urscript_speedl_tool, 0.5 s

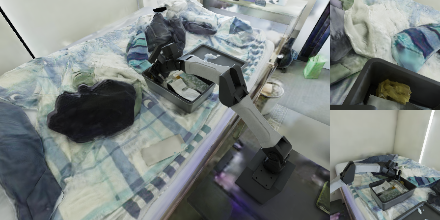R -59 641 802, -66 55 50, 43 -27 86, 74. Camera 722, -3 76 65, 100 4 0

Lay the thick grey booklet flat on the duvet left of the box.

speedl(in_tool([0.000, -0.001, 0.000, 0.00, 0.01, 0.01]), a=5)
rq_move(1)
